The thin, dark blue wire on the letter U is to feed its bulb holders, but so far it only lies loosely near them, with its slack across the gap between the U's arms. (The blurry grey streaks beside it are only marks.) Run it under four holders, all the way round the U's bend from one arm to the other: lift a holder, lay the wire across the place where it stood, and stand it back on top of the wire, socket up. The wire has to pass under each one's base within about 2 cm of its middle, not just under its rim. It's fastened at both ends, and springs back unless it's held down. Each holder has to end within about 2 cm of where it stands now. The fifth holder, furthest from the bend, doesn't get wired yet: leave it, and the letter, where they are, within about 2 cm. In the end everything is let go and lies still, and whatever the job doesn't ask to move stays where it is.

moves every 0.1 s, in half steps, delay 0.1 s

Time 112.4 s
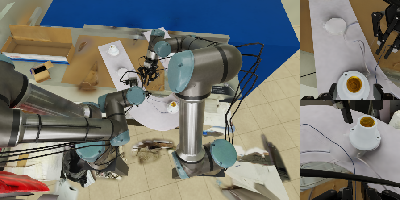C563 R500729396481586454408501539018 L485717370492587549599500517065

R501510496 L497516506
R499510496 L497514506
R499510496 L497512506
R499508496 L497512504
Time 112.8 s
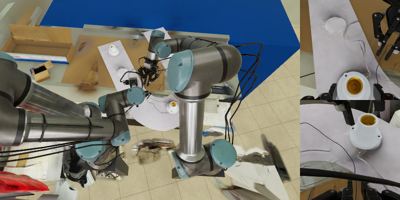C563 R500730396481586454408501539018 L484719371492587549599500517065

R499508496 L497510504
R501508496 L497510504
R501508496 L497510504
R501508496 L497510504
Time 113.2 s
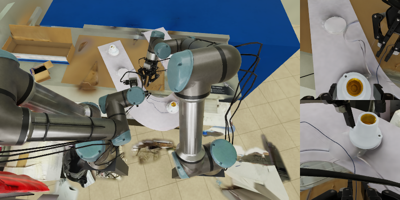C563 R500731396481586454408501539018 L484720372492587549599500517065

R500508498 L497510504
R500506498 L498510502
R500506498 L498510502
R500506498 L498510502
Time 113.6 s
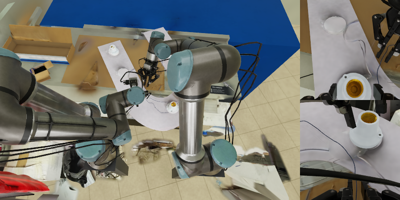C563 R500732395481586454408501539018 L484721372492587549599500517065

R501508496 L497510504
R501506496 L498510502
R499504496 L498508502
R498504498 L498506500
